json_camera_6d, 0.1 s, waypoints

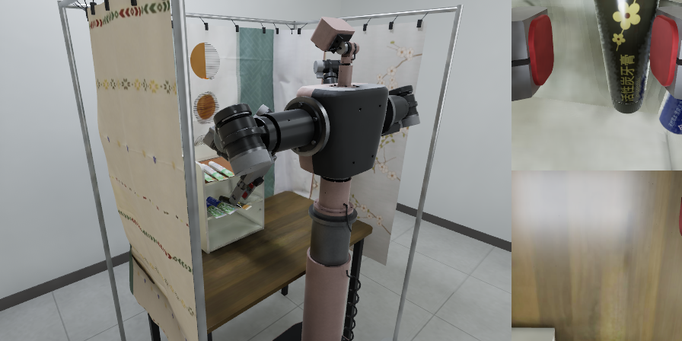R 379 -81 1605, 0 94 35, 63 27 -72, 105. L -77 127 1427, -43 68 60, -60 28 -75, 61. Camera 805, 0 -94 -34
{"right": {"position": [0.379, -0.081, 1.605], "rotation": [0.773, -0.223, 0.595, 0.635, 0.268, -0.724], "gripper": 0.105}, "left": {"position": [-0.077, 0.127, 1.427], "rotation": [0.670, 0.683, -0.290, -0.605, 0.276, -0.747], "gripper": 0.061}}

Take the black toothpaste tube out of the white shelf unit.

{"right": {"position": [0.379, -0.080, 1.605], "rotation": [0.773, -0.223, 0.594, 0.635, 0.268, -0.725], "gripper": 0.106}, "left": {"position": [-0.079, 0.130, 1.430], "rotation": [0.668, 0.679, -0.306, -0.609, 0.262, -0.748], "gripper": 0.059}}
